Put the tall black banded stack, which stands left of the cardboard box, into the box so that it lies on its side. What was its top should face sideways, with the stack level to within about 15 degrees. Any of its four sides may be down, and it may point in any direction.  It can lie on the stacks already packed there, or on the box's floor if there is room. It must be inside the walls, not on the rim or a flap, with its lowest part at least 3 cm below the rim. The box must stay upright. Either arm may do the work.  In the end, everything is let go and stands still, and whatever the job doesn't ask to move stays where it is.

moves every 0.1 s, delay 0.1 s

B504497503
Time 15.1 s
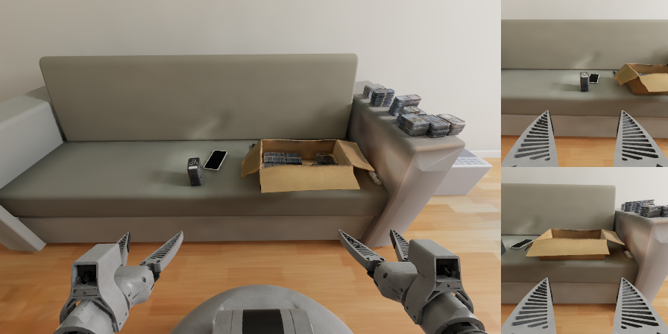C538 R575614326501538593600498500119e551561167 L442611323497538593600500503119e445556161 E500539

B508494503
B512491503
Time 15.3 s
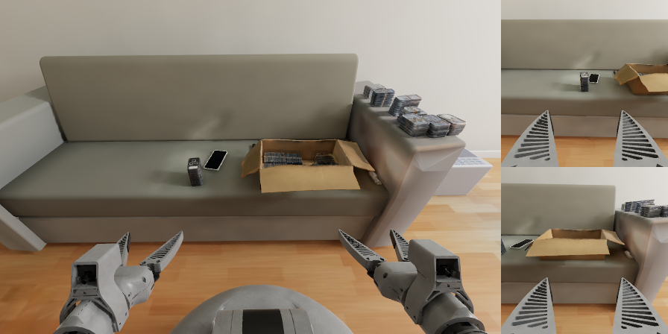C538 R575614326501538593600498500119e551561167 L442611323497538593600500503119e445556161 E500539

B515488503
B516486503
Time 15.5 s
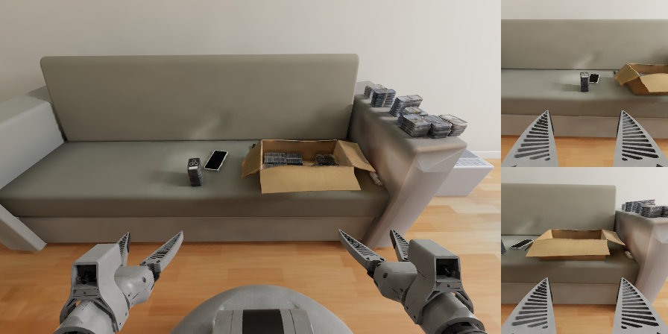C539 R575616326501538593600498500119e550563167 L442613323497538593600500503119e445558161 E500539

B517485504
B517485504
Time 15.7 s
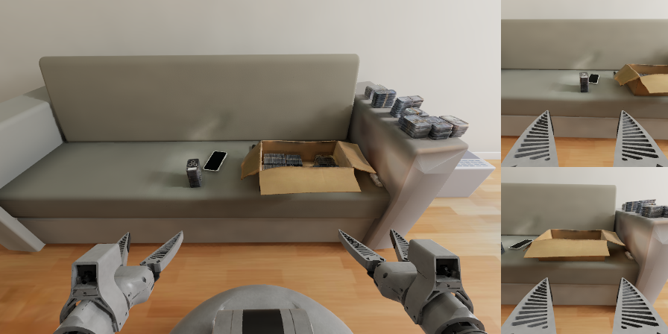C538 R573612330501538593600498500119e548559171 L440609327497538593600500503119e443554165 E500539

B517485504
B517485503
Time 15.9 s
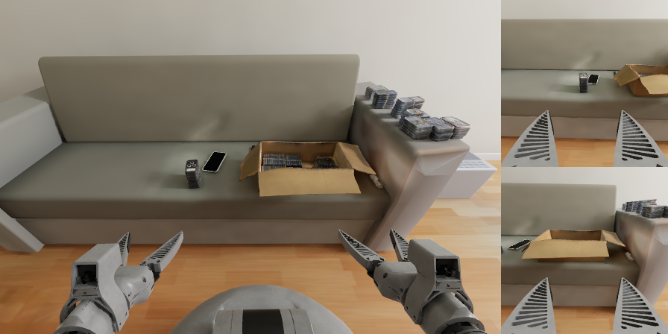C538 R572613328500538593600498500119e549560168 L439610324497538593600500504119e443555162 E500539

B517485503
B517485503
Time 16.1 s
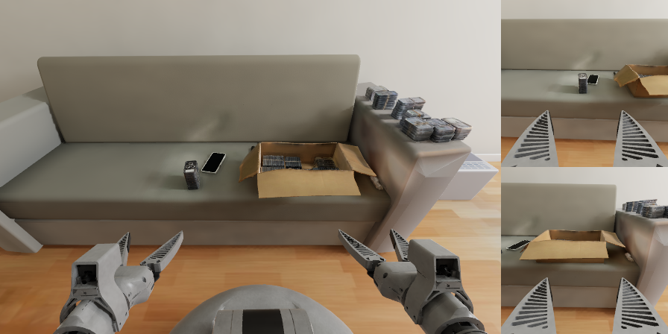C538 R574612332501538593600498500119e550559173 L441609329497538593600500503119e444554167 E500539

B517485503
B517485503
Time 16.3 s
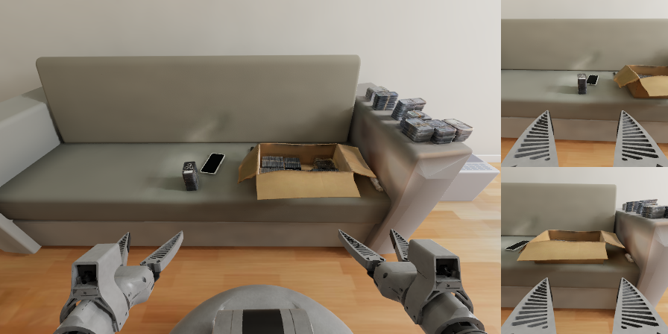C537 R574612328500538593600498500119e551559169 L441609325496538593600500504119e445554163 E500539

B517485504
B517485504
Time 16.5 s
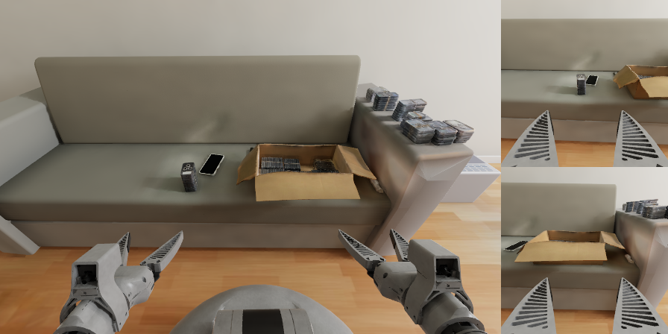C539 R575616327501538593600498500119e550563167 L442613324497538593600500503119e445558162 E500539

B517485504
B517485503
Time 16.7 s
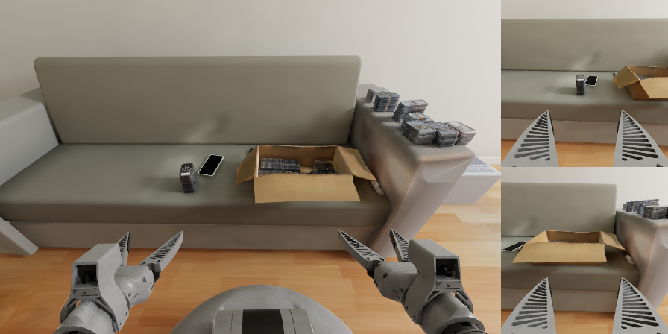C537 R574609325500538593600498501119e551556165 L441606321496538593600500504119e445551159 E500539

B517485503
B517485503
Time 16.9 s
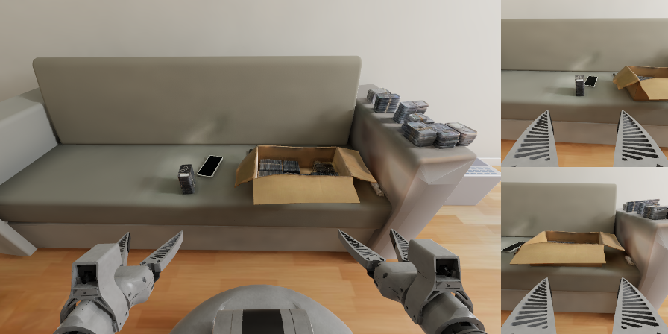C538 R573616327501538593600498499119e548563168 L440613325498538593600500502119e442558163 E500539

B518485504
B518485504
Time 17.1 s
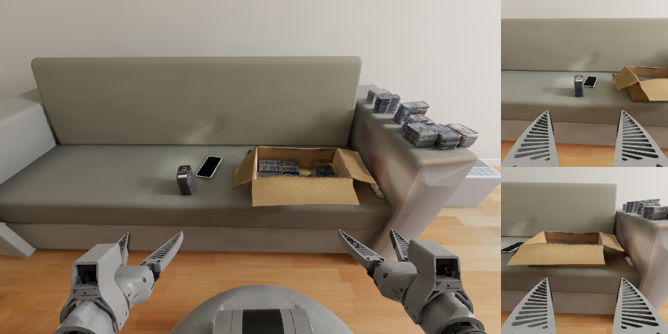C537 R570616330500538593600498500119e546564171 L437613327497538593600500503119e440558165 E500539

B518485503
B517485503
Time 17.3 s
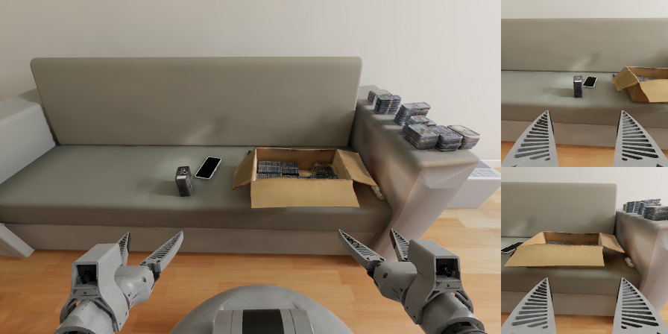C538 R574614329501538593600498500119e550561169 L441611326497538593600500503119e444556163 E500539

B517485503
B517485504
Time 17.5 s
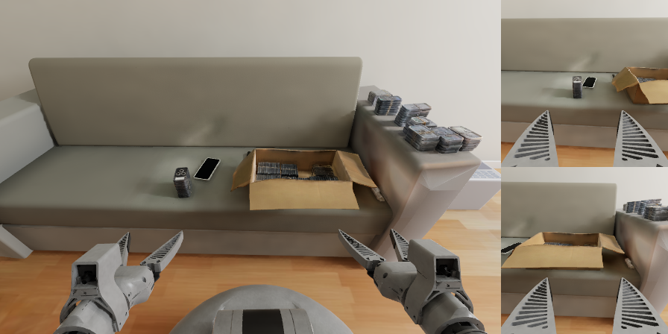C538 R572613328500538593600498500119e548561168 L439611324497538593600500503119e443555162 E500539

B517485504
B517485503
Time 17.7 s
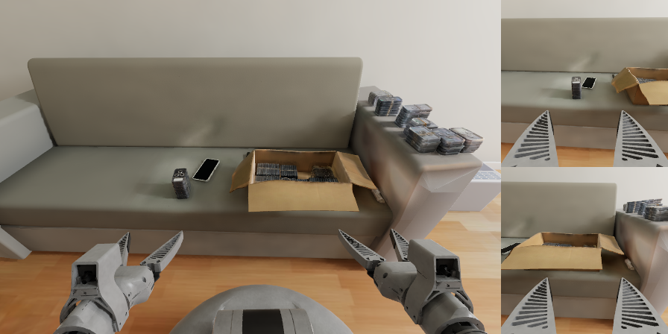C538 R571614330501538593600498499119e546561171 L438611328497538593600500503119e441556166 E500539

B517485503
B517485503
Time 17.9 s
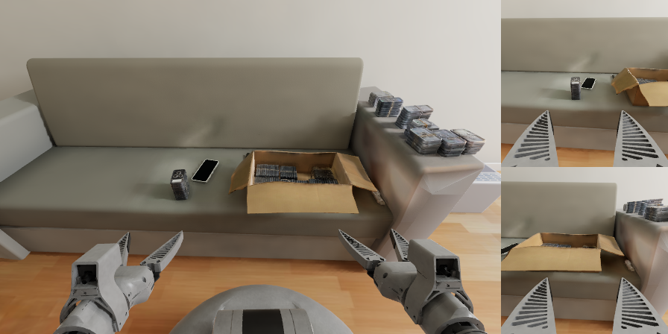C538 R573618328501538593600498500119e549565169 L441615326497538593600500503119e443560164 E500539

B517485504
B517485504
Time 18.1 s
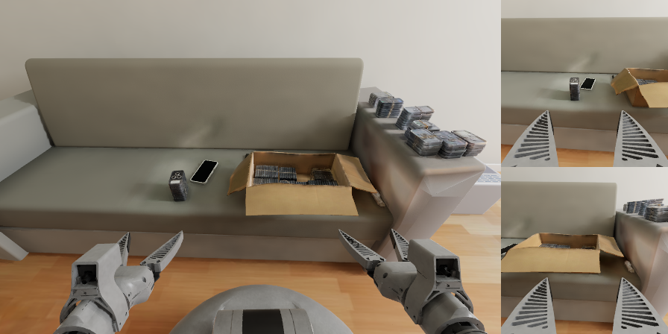C538 R576617330501538593600498500119e552565170 L443615327497538593600500503119e446559165 E500539

B517485503
B517485503
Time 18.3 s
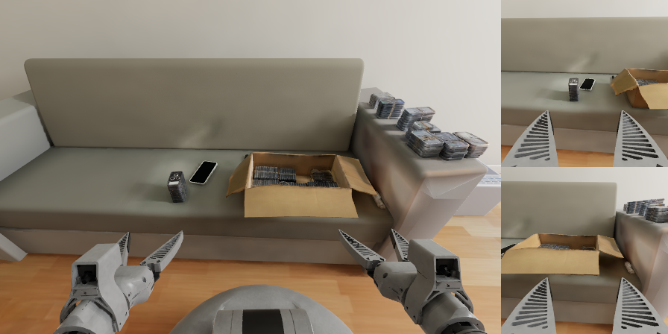C538 R572613328500538593600498500119e548560168 L439610324497538593600500504119e443555162 E500539

B517485503
B517485504
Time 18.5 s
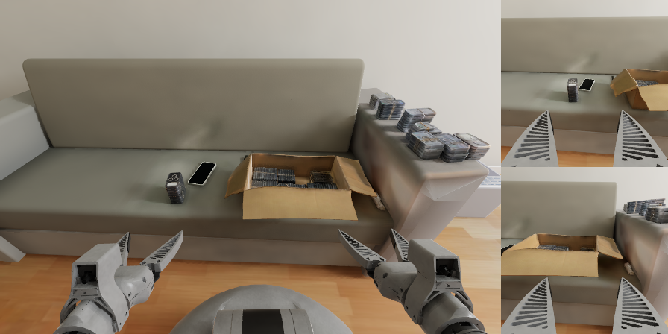C537 R574612326501538593600498500119e549559166 L441609323497538593600500503119e444554161 E500539

B517485504
B517485503
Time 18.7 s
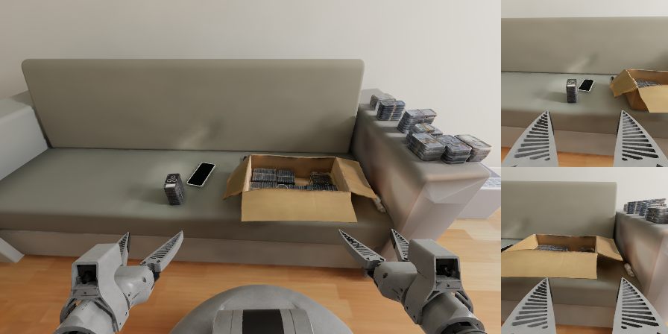C538 R571612330501538593600498499119e545560171 L438609328497538593600500503119e440554166 E500539

B517485503
B517485503
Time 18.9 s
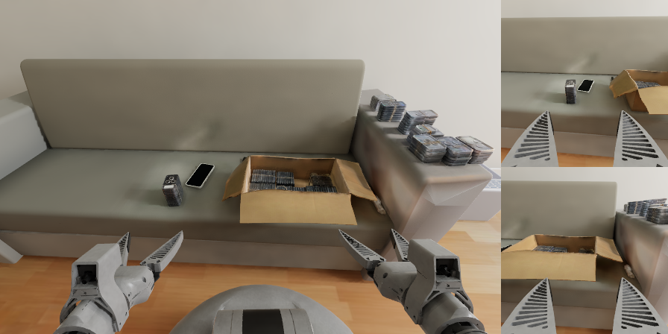C538 R571612330501538593600498499119e545560171 L438609328498538593600500503119e440554166 E500539

B517485504
B517485504
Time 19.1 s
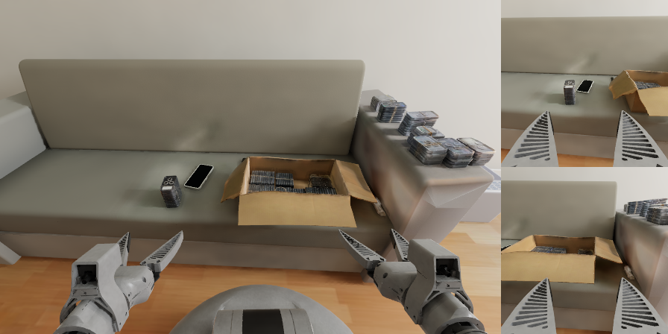C538 R573614328501538593600498499119e548561169 L440611326497538593600500503119e442556164 E500539

B517485503
B517485503
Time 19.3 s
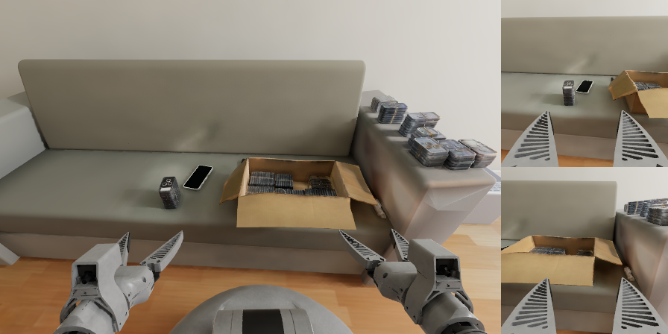C538 R572616330502538593600498499119e546563170 L439613328498538593600500502119e440558166 E500539

B517485503
B517485503
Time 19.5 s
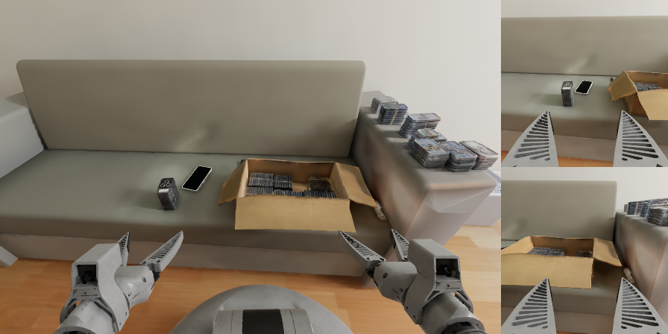C538 R571613325501538593600498500119e547561165 L438611322497538593600500503119e441555160 E500539

B517485503
B517485504
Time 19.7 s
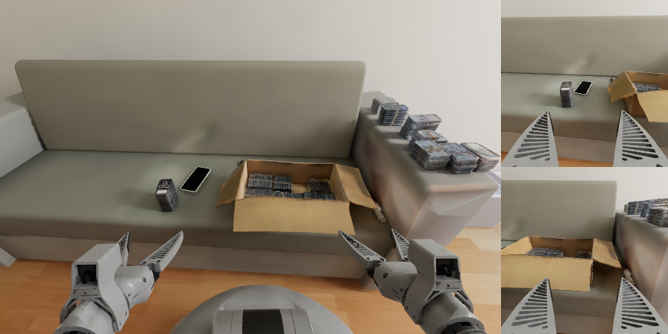C537 R574610328503538592600498498119e546557169 L441607328499538593600500501119e441552166 E500539

B517485504
B517485504
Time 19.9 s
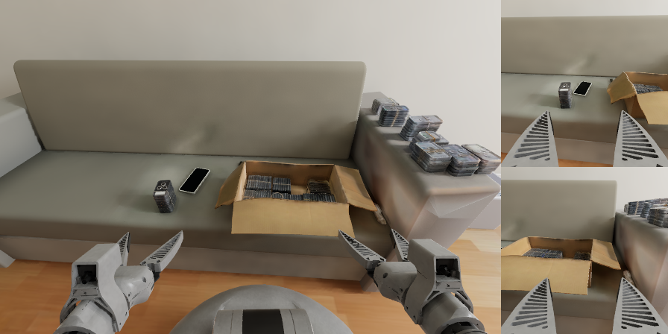C537 R574610328502538592600498498119e547557169 L441607328499538593600500501119e441552165 E500539

B517485503
B517485503
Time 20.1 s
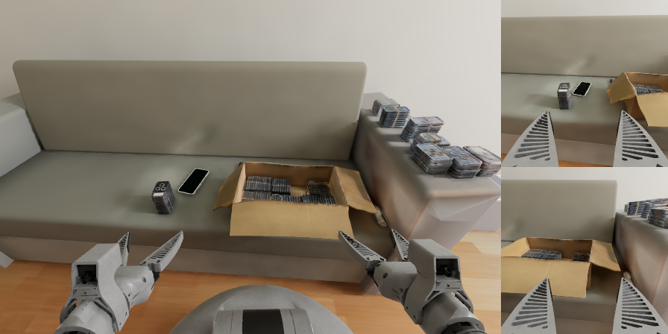C537 R574613328501538593600498500119e549561169 L441611326497538593600500503119e443555163 E500539

B517485503
B517485503
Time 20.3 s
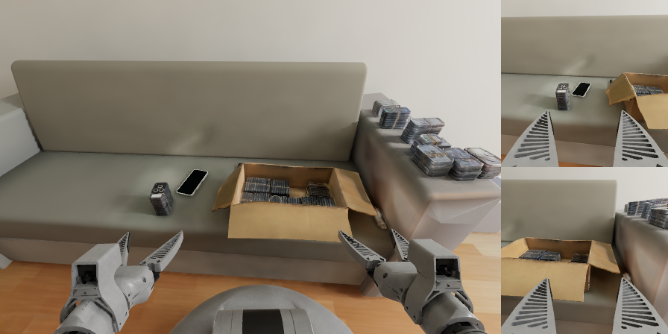C538 R573614330501538593600498500119e548561170 L440611327497538593600500503119e443556165 E500539

B517485503
B517485504
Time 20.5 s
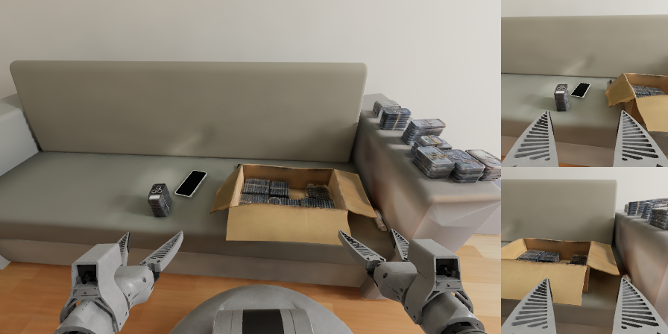C538 R570614329501538593600498500119e545562169 L437612326497538593600500503119e439556164 E500539

B517485504
B513488503
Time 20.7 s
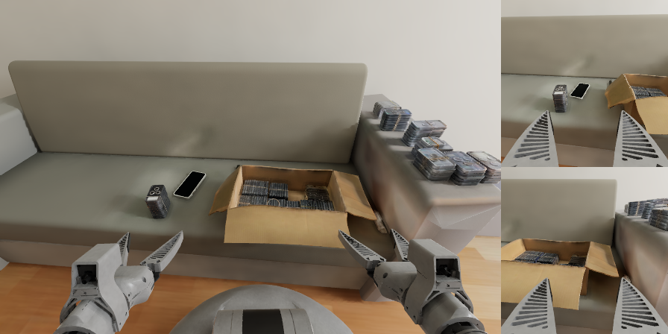C539 R577611326500538593600498501119e554558166 L444608321496538593600500504119e448553159 E500539

B509491501
B506494501
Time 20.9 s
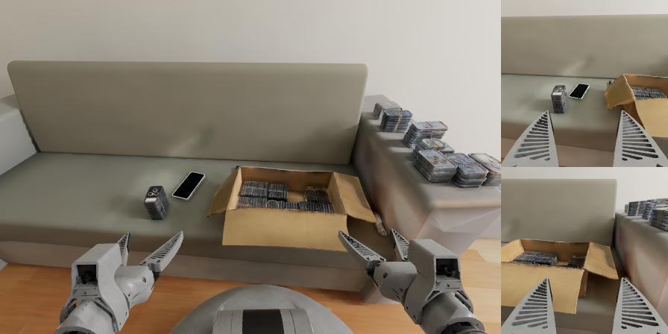C538 R573614326501538593600498500119e548561167 L440611324497538593600500503119e442556161 E500539

B503496501
hold
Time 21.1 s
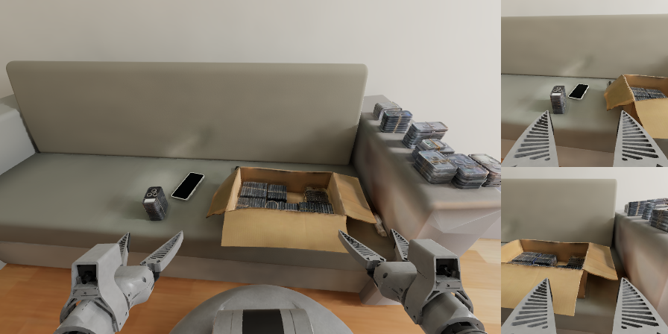C538 R572614326501538593600498500119e548561166 L440611323497538593600500503119e442556161 E500539

hold
hold
L494504507502500500481
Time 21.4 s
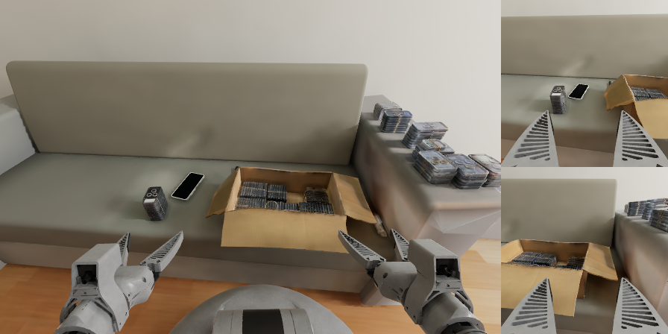C538 R572614326501538593600498500119e548561166 L439611323497538593600500503119e442556161 E500539

L488508515504499500481
L482512525507499500494
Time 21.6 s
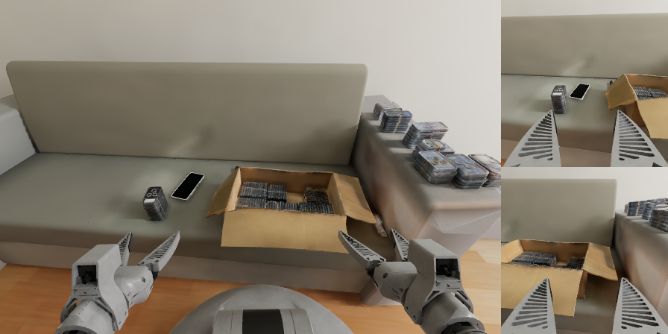C538 R572614326501538593600498500119e548561166 L438613325497537593600501503102e442559163 E500539

L478515531509499500500
L477517534510499500500
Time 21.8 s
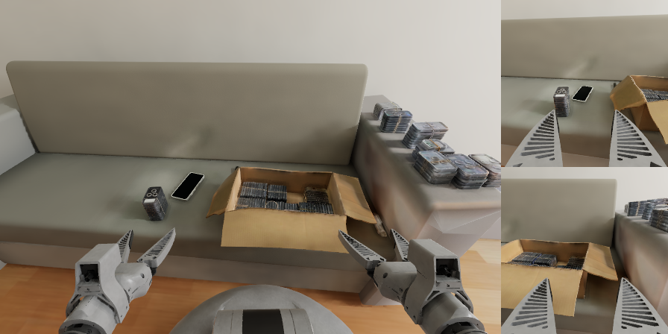C538 R572614326501538593600498500119e548561166 L433616330496532595600501504099e441566166 E500539

L477518535510499500500
L476520534510499500500
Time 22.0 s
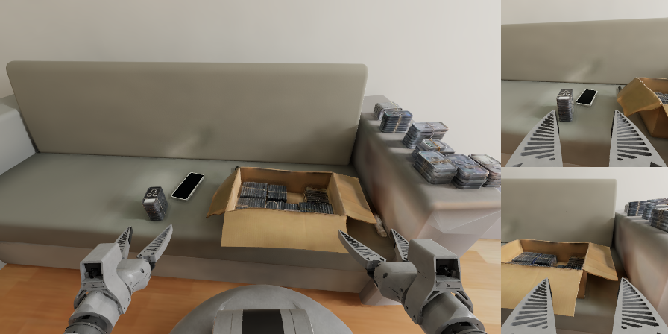C538 R572614326501538593600498500119e548561166 L428621336495526596600501505099e440574172 E500539

L477520534510499499500
L477522533509498500500
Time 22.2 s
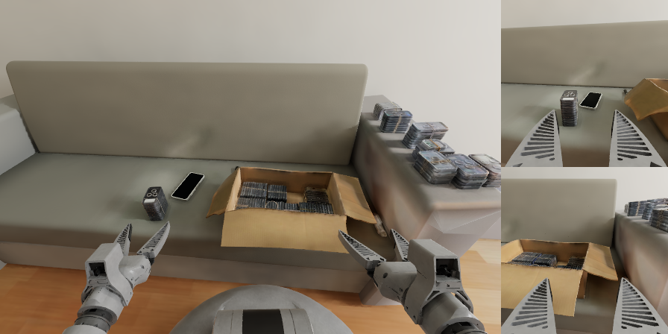C538 R572614326501538593600498500119e548561166 L423626342494520598600501506099e439581178 E500539

L477523532509498500500
L479523530509499500500
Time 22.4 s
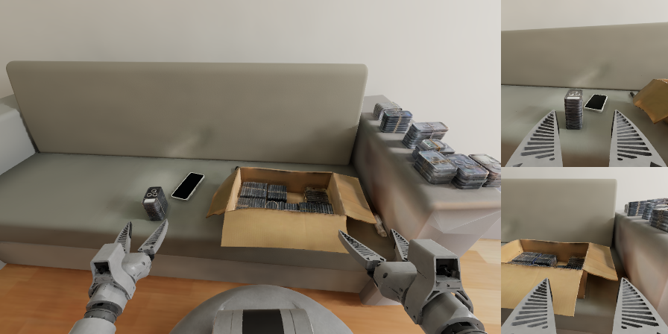C538 R572614326501538593600498500119e548561166 L418632348492515599600501508099e437588186 E500539

L480522529508499500500
L484517523507499500500
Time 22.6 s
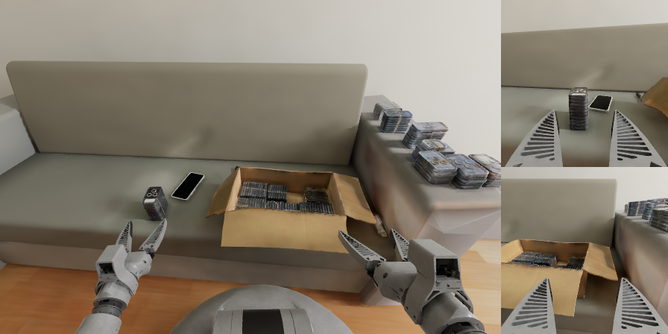C538 R572614326501538593600498500119e548561166 L414638354492509599600500508099e436594194 E500539

L488512518505499500500
L494504510
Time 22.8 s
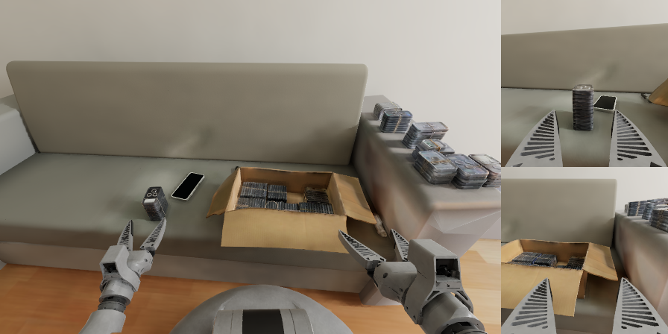C538 R572614326501538593600498500119e548561166 L411642358491506599600500509099e435597200 E500539

L498498504
L499497500
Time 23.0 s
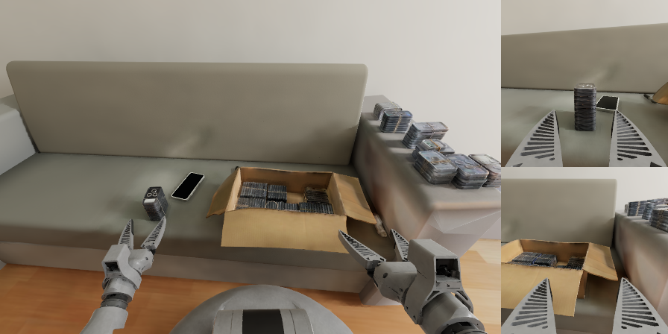C538 R572614326501538593600498500119e548561166 L410643359490505599600500510099e434599203 E500539

L499498500
L499498500
L499498500
L499498500
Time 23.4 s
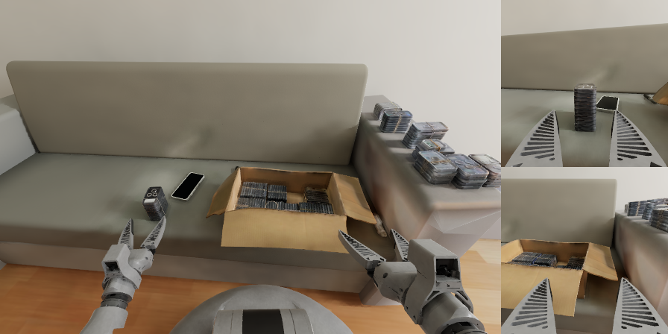C538 R572614326501538593600498500119e548561166 L410642360491504599600500509099e434599203 E500539

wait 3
L500498511501501500500
L499497522501502501500
